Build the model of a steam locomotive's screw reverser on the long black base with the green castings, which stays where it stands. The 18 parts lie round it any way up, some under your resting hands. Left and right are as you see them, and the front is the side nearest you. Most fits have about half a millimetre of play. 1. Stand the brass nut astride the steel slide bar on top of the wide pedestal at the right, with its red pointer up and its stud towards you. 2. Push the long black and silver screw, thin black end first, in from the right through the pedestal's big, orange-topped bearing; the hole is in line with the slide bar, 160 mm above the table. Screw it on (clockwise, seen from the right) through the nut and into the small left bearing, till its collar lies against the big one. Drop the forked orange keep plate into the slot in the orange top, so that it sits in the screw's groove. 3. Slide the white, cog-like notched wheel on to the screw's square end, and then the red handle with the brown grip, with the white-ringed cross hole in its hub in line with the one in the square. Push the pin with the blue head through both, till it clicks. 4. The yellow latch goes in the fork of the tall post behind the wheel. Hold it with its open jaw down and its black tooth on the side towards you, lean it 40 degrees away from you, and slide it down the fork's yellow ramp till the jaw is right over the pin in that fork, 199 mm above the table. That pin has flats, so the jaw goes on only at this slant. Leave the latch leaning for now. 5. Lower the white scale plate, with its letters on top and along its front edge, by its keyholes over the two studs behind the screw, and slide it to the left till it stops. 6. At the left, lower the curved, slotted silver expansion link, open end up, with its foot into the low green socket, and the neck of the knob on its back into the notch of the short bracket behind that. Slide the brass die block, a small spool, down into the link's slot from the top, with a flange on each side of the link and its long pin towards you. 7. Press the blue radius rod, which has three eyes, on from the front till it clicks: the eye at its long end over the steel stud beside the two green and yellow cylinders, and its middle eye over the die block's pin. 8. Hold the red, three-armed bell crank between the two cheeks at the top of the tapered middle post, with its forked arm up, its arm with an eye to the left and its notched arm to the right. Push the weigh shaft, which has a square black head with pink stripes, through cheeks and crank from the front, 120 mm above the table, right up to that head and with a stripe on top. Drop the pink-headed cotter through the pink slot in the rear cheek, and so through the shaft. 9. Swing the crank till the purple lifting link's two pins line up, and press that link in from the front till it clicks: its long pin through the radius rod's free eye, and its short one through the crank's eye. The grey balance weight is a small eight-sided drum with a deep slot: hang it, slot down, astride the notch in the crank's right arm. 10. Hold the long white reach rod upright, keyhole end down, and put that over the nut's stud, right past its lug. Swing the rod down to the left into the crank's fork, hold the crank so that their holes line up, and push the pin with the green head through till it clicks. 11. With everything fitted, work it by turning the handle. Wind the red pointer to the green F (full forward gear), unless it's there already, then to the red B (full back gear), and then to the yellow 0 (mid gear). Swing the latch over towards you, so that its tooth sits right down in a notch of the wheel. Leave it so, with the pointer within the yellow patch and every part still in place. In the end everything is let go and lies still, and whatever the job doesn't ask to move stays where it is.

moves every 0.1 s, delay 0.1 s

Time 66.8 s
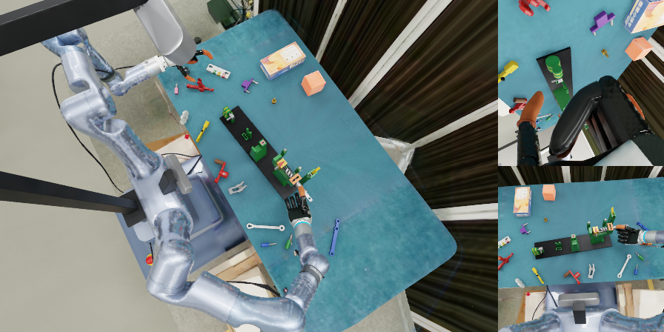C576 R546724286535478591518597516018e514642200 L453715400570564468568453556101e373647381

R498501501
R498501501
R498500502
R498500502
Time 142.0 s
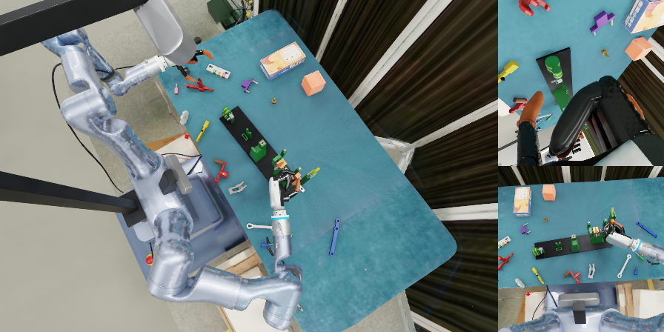C576 R540709293571550550441503581013e516654208 L453715400570564468568453556101e373647381

hold
hold
R499499499499500500492
R499497498498500501492
R501498497
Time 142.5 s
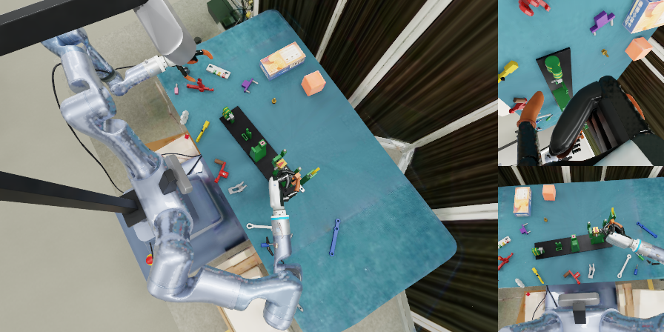C576 R540709292571550550441503581013e516654208 L453715400570564468568453556101e373647381

R503498497
R502499498
hold
hold
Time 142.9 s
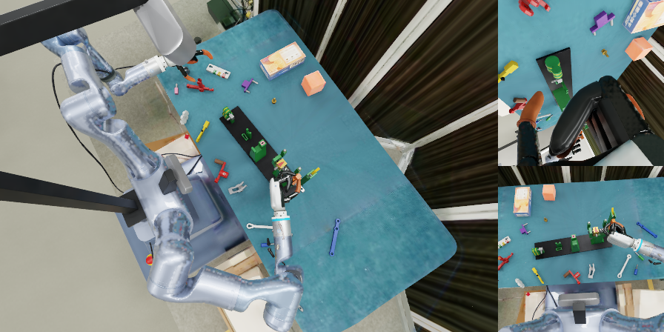C576 R540709292570551550441503580013e516653208 L453715400570564468568453556101e373647381

hold
R500502500
R500504500
R500504500
R500504500
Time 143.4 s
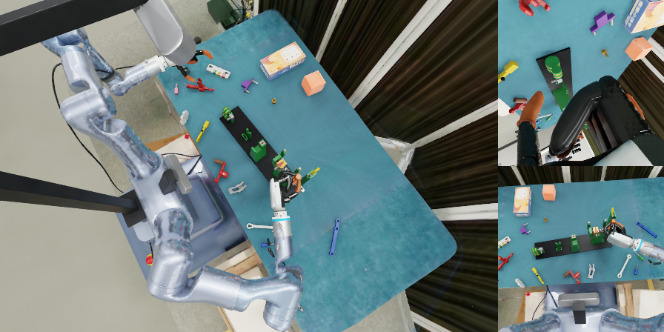C576 R540709291570550550441503580013e516653208 L453715400570564468568453556101e373647381

R500507500
R500500500
R500500500500500500492
hold
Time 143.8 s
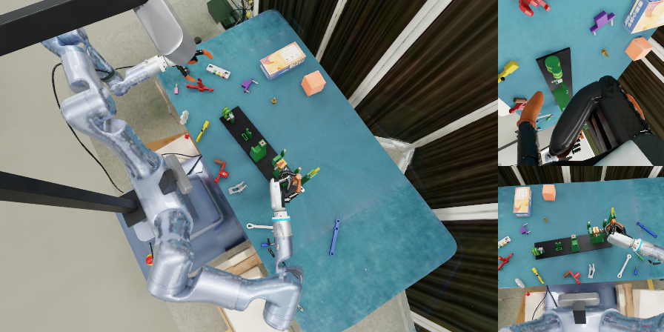C576 R541709291570550550441503580013e516654208 L453715400570564468568453556101e373647381

hold
hold
hold
R499499500
R499497500498500501492
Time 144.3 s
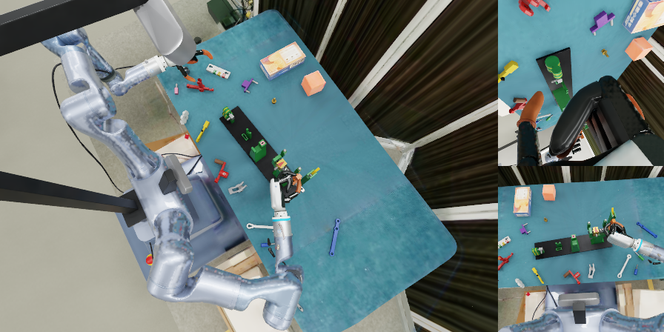C576 R541709291571550551441503580013e516654208 L453715400570564468568453556101e373647381

R499498501
R499498503
R498499504
R498498504
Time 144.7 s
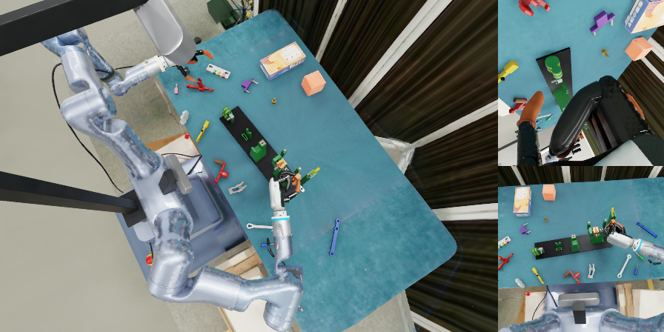C576 R540709292570551550440504580013e516652208 L453715400570564468568453556101e373647381

R500498502
R501498501
R501498501
R501498501
R501498501
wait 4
R500502500
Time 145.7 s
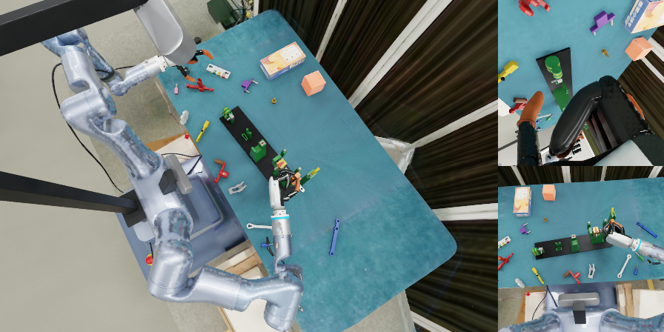C576 R540709293570551550441504580013e517652208 L453715400570564468568453556101e373647381

R500504500
R500504500
R500504499
R500507499
R500509499
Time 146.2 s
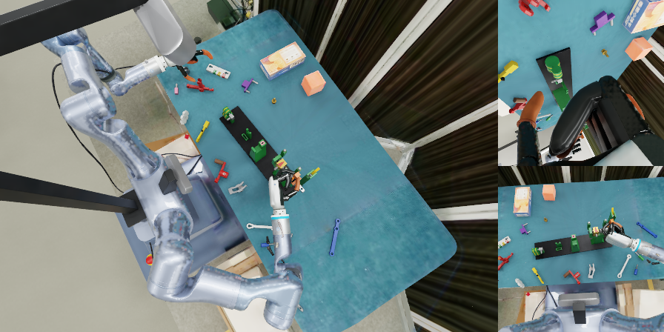C576 R540709293570550550440503580013e517653208 L453715400570564468568453556101e373647381

R500500500500500500492
R500500500
hold
hold
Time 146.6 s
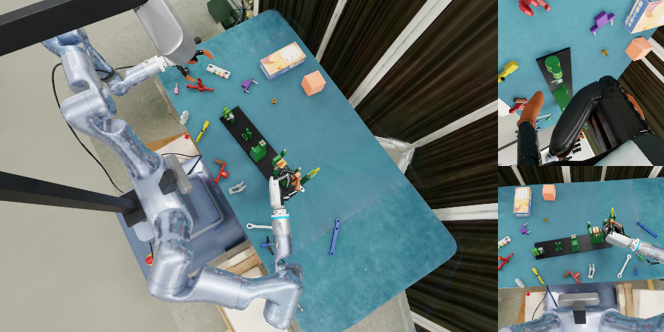C576 R540709293570550550441503580013e517654208 L453715400570564468568453556101e373647381

hold
R499499499
R499498497
R501498497
R503499498
